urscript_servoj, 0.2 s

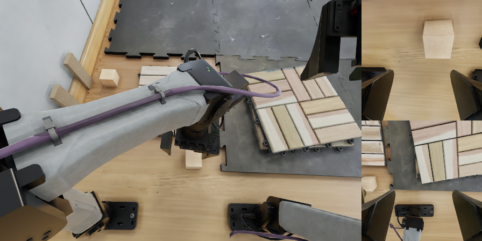R joints -11 84 109 -88 -5 -10, 267 -271 310, 46 0 -89, 0 -100 0, 87. L joints -53 103 83 -74 -3 -47, 163 -8 107, 0 9 -100, -10 -99 -9, 86. Camera 58 3 560, 40 1 -92, 1 -100 -1
servoj([-0.1858, 1.4708, 1.9091, -1.5345, -0.0886, -0.1665]) # right
rq_move(0) # right
servoj([-0.9172, 1.8007, 1.4438, -1.2858, -0.0585, -0.8214]) # left
rq_move(3) # left

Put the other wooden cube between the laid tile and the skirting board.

servoj([-0.9253, 1.7852, 1.4200, -1.2123, -0.0164, -0.8898]) # left
rq_move(1) # left
